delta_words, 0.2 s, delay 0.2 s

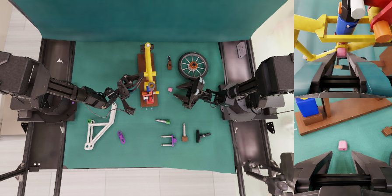R 172 769 212, -80 51 30, 35 -1 94, 38. L -10 628 243, 82 -2 58, -2 100 5, 19. Camera 793, 2 97 22, 100 -2 0

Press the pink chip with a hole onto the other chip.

R left 16 down 5 away 8 tipnear 1 cw 1 tipleft 1 open 1 L down 2 near 1 tipaway 0 close 19
